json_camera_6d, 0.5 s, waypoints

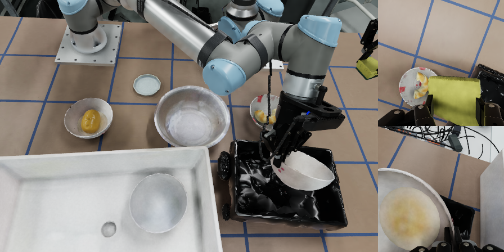R 221 88 599, -9 89 44, -93 8 -35, 7. L 457 -151 618, -6 50 87, 35 82 -45, 47. Camera 798, 6 -50 -86
{"right": {"position": [0.221, 0.088, 0.599], "rotation": [0.344, 0.442, -0.828, -0.935, 0.077, -0.347], "gripper": 0.007}, "left": {"position": [0.457, -0.151, 0.618], "rotation": [0.933, -0.281, 0.224, 0.354, 0.822, -0.446], "gripper": 0.047}}

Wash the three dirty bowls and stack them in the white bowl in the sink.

{"right": {"position": [0.235, 0.082, 0.574], "rotation": [0.633, 0.108, -0.767, -0.770, -0.017, -0.638], "gripper": 0.000}, "left": {"position": [0.457, -0.151, 0.618], "rotation": [0.933, -0.281, 0.224, 0.354, 0.821, -0.447], "gripper": 0.007}}
